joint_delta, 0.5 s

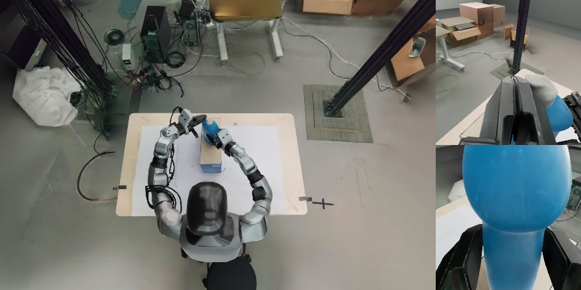R joints -57 -26 22 3 38 33 13, 408 14 263, 68 70 -22, 71 -70 -2, 44. L joints -74 39 -14 20 -41 40 -39, 435 47 359, 59 -80 -14, -80 -59 1, 0. Camera -17 -9 1191, 37 0 -93, 3 -100 2

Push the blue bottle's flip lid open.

R500500500501500500500456 L484491509450478562549500
